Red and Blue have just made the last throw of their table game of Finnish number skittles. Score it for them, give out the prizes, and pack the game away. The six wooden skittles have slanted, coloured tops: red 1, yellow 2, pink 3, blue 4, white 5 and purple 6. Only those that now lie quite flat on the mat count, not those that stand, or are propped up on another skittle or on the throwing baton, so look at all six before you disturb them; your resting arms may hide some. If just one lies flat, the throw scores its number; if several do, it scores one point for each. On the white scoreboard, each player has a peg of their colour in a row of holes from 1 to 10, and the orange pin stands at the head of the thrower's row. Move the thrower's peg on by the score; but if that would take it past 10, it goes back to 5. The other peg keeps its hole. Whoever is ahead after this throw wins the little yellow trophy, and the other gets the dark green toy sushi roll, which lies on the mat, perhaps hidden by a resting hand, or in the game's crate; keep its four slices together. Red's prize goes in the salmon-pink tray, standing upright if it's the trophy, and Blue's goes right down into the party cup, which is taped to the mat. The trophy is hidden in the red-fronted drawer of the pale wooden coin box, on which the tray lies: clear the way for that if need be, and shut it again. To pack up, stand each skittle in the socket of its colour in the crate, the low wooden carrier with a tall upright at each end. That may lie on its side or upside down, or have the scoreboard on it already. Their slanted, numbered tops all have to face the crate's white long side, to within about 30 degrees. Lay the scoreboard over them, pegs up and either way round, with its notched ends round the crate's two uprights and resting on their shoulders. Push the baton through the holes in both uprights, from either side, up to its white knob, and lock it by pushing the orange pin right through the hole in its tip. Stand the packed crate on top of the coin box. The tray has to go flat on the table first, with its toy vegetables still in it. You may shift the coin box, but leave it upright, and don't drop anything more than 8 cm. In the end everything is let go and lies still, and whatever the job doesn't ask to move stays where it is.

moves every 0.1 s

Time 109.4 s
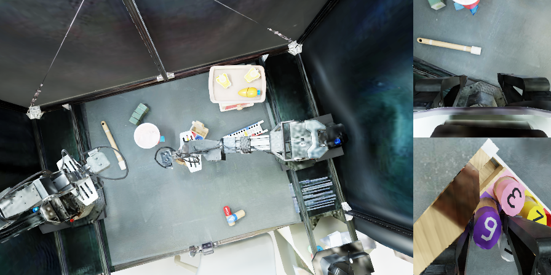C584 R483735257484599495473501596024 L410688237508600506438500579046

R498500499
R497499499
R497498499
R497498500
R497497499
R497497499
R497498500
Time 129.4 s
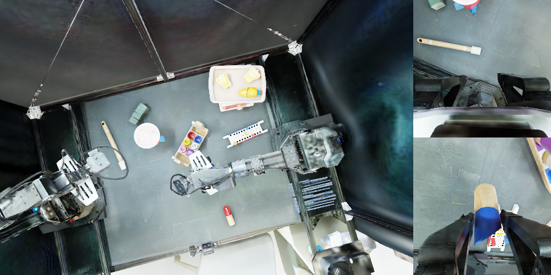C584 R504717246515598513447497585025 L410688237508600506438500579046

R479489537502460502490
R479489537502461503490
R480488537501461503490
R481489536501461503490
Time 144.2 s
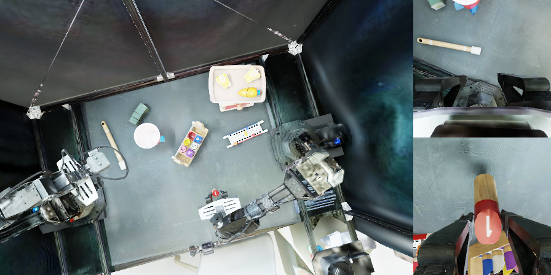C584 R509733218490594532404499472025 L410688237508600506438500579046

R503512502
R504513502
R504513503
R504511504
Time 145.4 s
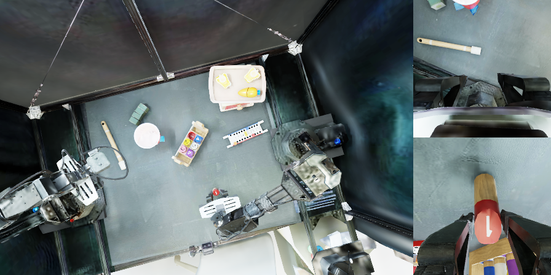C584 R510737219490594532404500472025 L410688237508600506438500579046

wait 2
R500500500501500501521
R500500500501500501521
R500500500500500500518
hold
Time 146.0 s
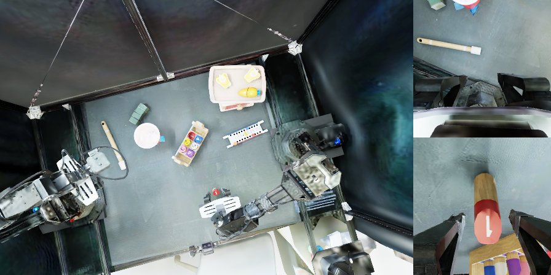C584 R509737219490594533404499473045 L410688237508600506438500579046

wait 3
R501490497499499501500
R501480493497499502500
R502471489495498503500
R501465487494498505500
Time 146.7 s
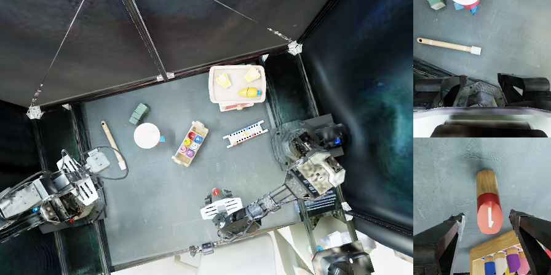C584 R511732218489594531404498472045 L410688237508600506438500579046

R500467487493493503500
R499471489493489501500
R497477494491479498500
R496482499489471496500
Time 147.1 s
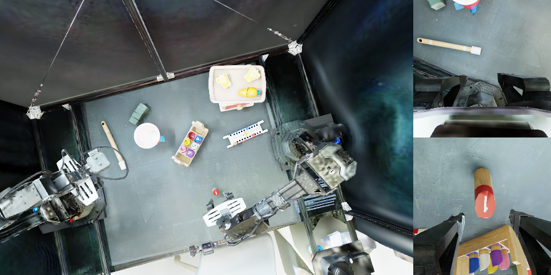C584 R511726215486596523410497458045 L410688237508600506438500579046

R495487505488466494500
R495492510488466493500
R497496509489470494500
R498498507490475495500
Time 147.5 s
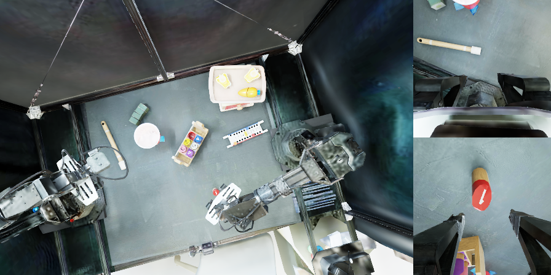C584 R510723217490599503440496420045 L410688237508600506438500579046

R500500503493483496500
R500501502495489497500
R500500501497495498500
hold
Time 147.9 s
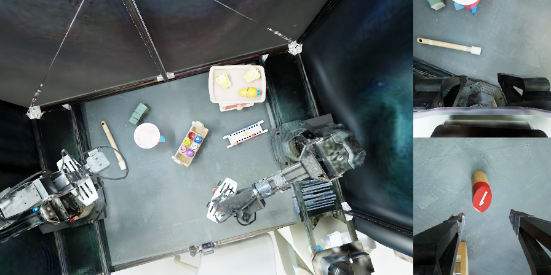C584 R510724217493600496451494413045 L410688237508600506438500579046

hold
hold
R499499502
hold
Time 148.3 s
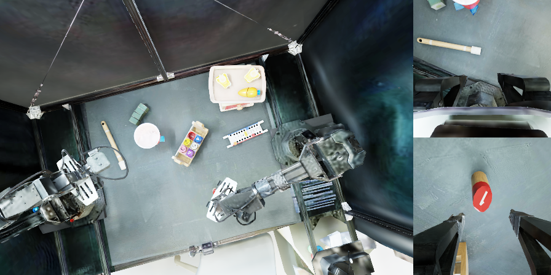C584 R510724218493600496451493413045 L410688237508600506438500579046

hold
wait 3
R500509499501500499500
R500520499502500498500
R501530499502500496500
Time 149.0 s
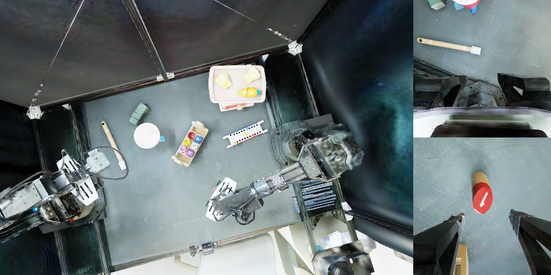C584 R509727218494600496451494413045 L410688237508600506438500579046

R502535499503499495500
R502531500503499495500
R502527500503500496500
R502518500502500497500
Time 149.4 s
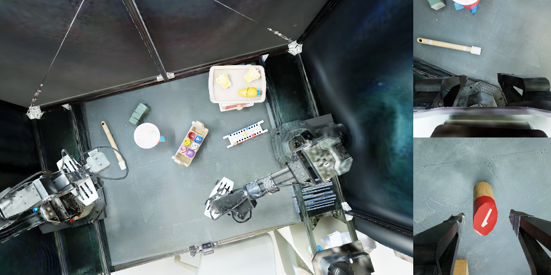C584 R509735218499600499451498413045 L410688237508600506438500579046

R502511500
R501507500
R501505500
R501505500
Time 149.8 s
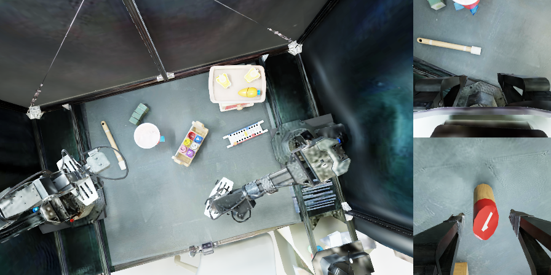C584 R509736218499600499451499413045 L410688237508600506438500579046

R501505500
R501504500
R501502500
hold
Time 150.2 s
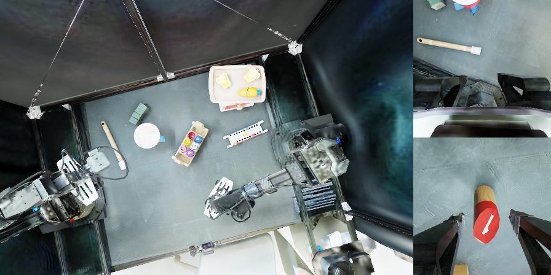C584 R509737218500600499451499413045 L410688237508600506438500579046

hold
hold
R500500500500500500460
R501501500500500500460
R500500500500500500468
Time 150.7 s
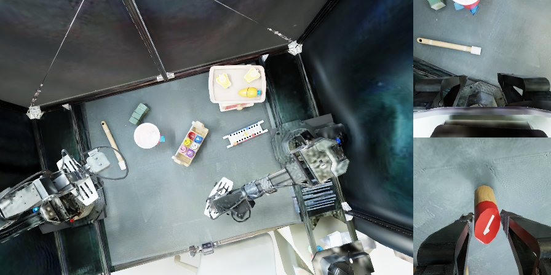C584 R509737218500600499451499413026 L410688237508600506438500579046

R500500500500500500475
R500500500500500500475
R501501500500500500475
R500488500
R500475500
R499465501499504501490
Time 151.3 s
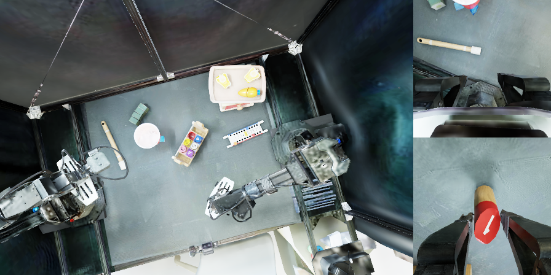C584 R511735219502600501451502413025 L410688237508600506438500579046

R495459500498508503490
R490463508498520503490
R486467517498530503490
R480470529497538504490
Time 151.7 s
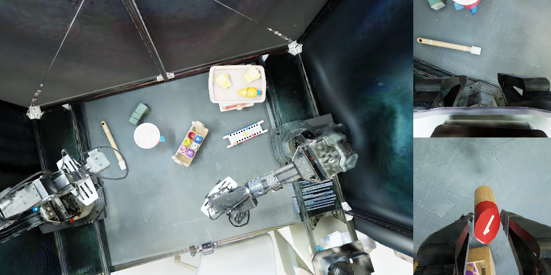C584 R509725223501600500430501429025 L410688237508600506438500579046

R477471536497540504490
R476473540497541504490
R475475542497541504490
R475477543497541504490
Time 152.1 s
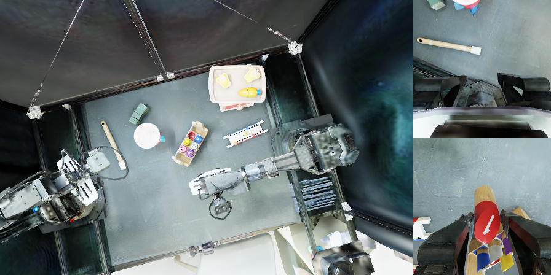C584 R503720237500600499404499473025 L410688237508600506438500579046

R474477544497541504490
R474478544498541504490
R474480545498541504490
R475484545498541504490
